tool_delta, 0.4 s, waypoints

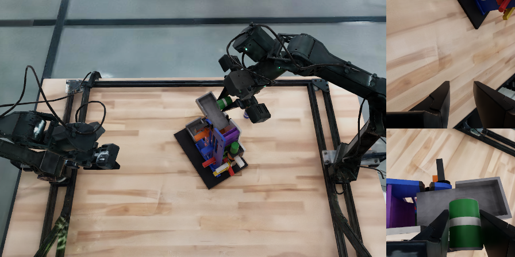R 72 720 414, -64 74 -18, -42 -15 90, 26. L -227 819 274, 59 80 -9, 78 -59 -20, 22. Camera 1041, -1 90 43, 100 1 0

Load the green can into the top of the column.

R513495508505504494474 L500500500500500500499
